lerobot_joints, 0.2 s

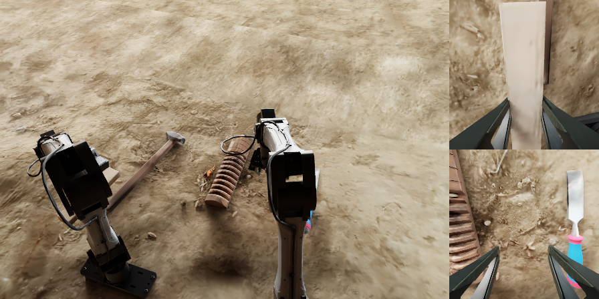R joints 23 122 99 -57 8 23, 428 -77 383, 22 -6 -97, -3 -100 5, 77. L joints 54 84 53 -56 11 64, 170 411 387, 19 -6 -98, -18 -98 3, 43. Camera -373 -202 1334, 65 23 -72, 33 -94 0
{"right_j1.pos": 22.8, "right_j2.pos": 122.4, "right_j3.pos": 99.4, "right_j4.pos": -56.6, "right_j5.pos": 7.9, "right_j6.pos": 23.3, "right_grip.pos": 78, "left_j1.pos": 54.5, "left_j2.pos": 83.6, "left_j3.pos": 52.8, "left_j4.pos": -55.7, "left_j5.pos": 11.1, "left_j6.pos": 64.0, "left_grip.pos": 44}

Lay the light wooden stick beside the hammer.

{"right_j1.pos": 13.9, "right_j2.pos": 112.5, "right_j3.pos": 88.5, "right_j4.pos": -53.5, "right_j5.pos": 2.8, "right_j6.pos": 10.8, "right_grip.pos": 68, "left_j1.pos": 35.6, "left_j2.pos": 82.7, "left_j3.pos": 53.6, "left_j4.pos": -52.6, "left_j5.pos": 7.4, "left_j6.pos": 38.6, "left_grip.pos": 0}
